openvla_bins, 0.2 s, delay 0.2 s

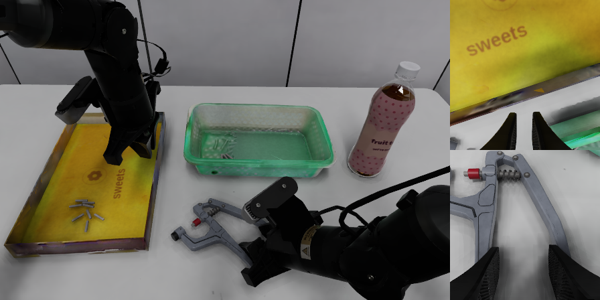R 49 143 482, -47 18 87, 75 -45 49, 40. L -136 -4 520, 4 63 78, 23 -76 60, 12. Camera 445, 1 -73 -68

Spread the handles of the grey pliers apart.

128 128 128 128 128 128 146 110 133 121 122 119 121 27
